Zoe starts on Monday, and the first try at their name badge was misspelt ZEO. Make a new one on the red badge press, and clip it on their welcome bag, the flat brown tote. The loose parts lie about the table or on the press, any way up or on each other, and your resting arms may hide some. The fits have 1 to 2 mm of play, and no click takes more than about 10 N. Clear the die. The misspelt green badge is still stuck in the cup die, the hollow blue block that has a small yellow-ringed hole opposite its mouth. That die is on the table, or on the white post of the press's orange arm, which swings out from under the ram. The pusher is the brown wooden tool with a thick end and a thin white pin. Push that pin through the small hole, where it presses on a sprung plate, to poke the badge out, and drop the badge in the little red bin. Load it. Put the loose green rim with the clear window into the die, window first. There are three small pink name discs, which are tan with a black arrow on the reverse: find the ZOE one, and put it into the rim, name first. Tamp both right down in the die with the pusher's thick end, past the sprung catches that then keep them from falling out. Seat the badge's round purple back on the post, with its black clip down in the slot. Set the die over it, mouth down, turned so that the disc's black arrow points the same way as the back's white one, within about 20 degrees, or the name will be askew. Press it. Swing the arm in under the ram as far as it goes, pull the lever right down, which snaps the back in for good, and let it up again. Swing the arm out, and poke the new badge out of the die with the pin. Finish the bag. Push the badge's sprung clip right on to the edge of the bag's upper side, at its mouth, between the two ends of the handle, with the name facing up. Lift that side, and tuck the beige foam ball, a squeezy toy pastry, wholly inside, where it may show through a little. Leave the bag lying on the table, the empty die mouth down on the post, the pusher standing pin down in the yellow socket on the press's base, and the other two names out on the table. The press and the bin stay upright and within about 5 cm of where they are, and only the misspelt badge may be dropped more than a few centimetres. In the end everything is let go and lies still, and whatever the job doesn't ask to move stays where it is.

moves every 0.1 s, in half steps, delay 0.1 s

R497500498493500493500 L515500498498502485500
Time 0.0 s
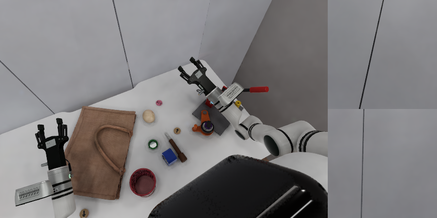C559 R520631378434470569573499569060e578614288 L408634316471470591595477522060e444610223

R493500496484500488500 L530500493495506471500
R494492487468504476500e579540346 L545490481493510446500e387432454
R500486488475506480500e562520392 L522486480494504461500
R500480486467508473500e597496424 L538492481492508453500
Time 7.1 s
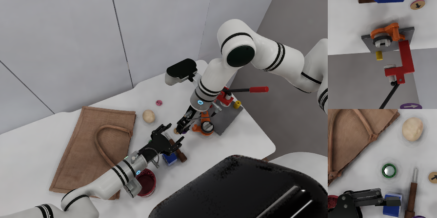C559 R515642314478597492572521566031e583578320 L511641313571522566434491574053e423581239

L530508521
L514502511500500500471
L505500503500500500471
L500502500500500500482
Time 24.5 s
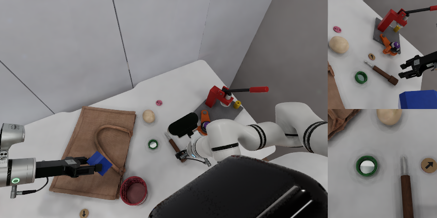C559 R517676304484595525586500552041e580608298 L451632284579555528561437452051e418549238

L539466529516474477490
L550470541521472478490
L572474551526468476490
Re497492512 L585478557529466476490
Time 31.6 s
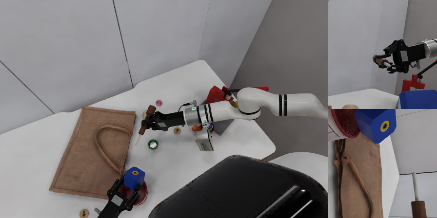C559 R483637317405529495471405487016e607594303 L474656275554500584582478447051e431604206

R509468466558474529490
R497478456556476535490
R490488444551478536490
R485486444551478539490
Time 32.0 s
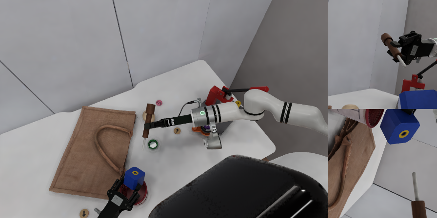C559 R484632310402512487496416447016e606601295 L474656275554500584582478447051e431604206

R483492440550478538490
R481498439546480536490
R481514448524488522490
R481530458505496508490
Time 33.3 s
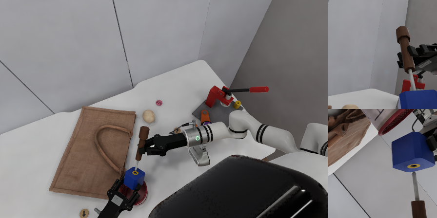C559 R479637294403495475523439424017e594613285 L474656275554500584582478447051e431604206

R498508492
R496508491
R497512489
R497512489
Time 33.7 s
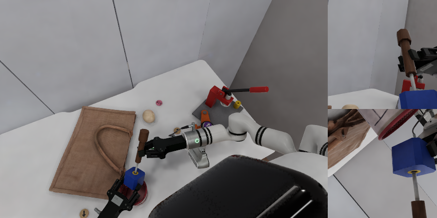C559 R479638292403495475523440424017e593614284 L474656275554500584582478447051e431604206

R496510491
R497510489
R497512486
R497514486
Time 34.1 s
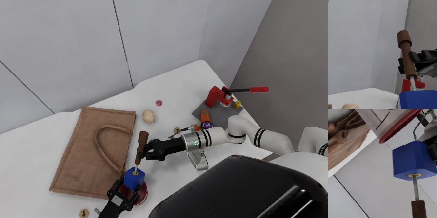C559 R478640291403495475523439424017e592614283 L474656275554500584582478448051e431604206

R497512486
R497512486
R497512489e494498506
R498508492e497498508
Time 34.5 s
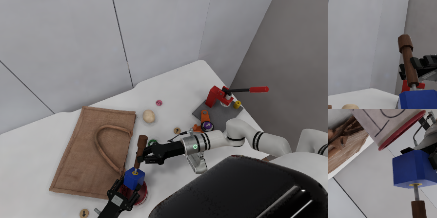C559 R478642289403494475523439424017e591615282 L474656275554500584582478447051e431604206

R498506499
R500502500
hold
hold
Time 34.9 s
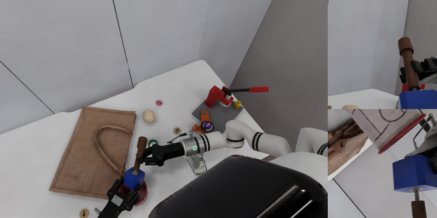C559 R478642289403495475523439424017e591614283 L474656275554499584582478447051e431604206

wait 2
R501494506
R504488512
R508474526
R511460535
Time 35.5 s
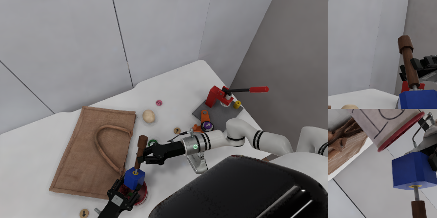C559 R479639292403495475523438425017e594613285 L474656275554500584582478447051e431604206

R520460543500504500490
R529468548500506500490
R555488560497520498490 L499500509490500494490
R577502569492530497490 L499500516480500487490
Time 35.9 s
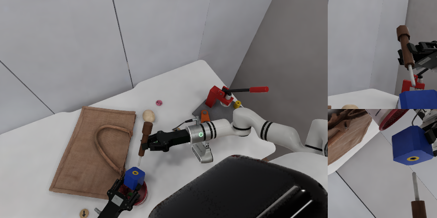C559 R487634302401495484516437424017e602610284 L475656277554502584581472449051e427600208

R590514572490534496490 L497498528462502479490
R590512572490534496490 L496500540446504469490
R589512569490534496490 L491496549442504469490
R588512571490534496490 L493496550441504470490
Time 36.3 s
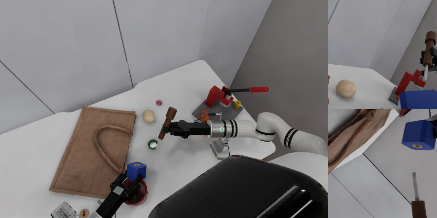C559 R502636315400497505499432426017e611608276 L476656283557518580571440463051e420590216

R588512571491534495490 L496494549442504469490
R589510569491534495490 L496494552443506467490
R589510569490534496490e520492449 L500494549443504470490
R587512568490534496490e512496454 L503494549444504472490
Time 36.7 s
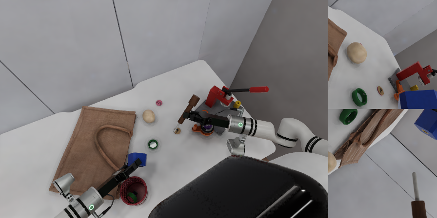C559 R520638329404501529480428433017e617606267 L476655293566535567550413497051e418575231

R550506538496522500490 L509500543444500472490
R515500509499508502490 L515506537445498475490
L525514525443494479490
L528518522443492481490
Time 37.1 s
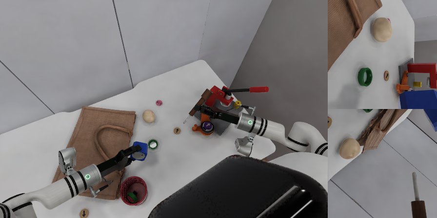C559 R526639334407502537473427437017e618606263 L478658300572548550526415545051e425566247

L533524516441486485490
L536530510442484488490
L541536502440480491490
L543542499440478498490
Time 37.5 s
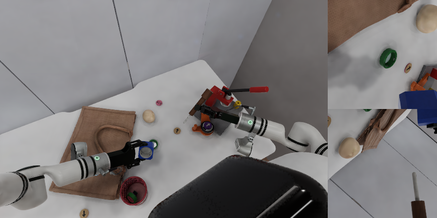C559 R527639334407502538473427437017e618606263 L485665302570562536508443582051e436564257

L547544492437478499490
L549544490437478499490
L549546490441480501490
L550548488443482500490
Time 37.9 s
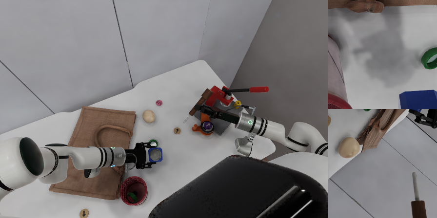C559 R527639334407502538473427437017e618606263 L492673300566572520490482598051e447565264

L538550488465492500490
L525552487484500499490
L507544488491500499490
L505532491
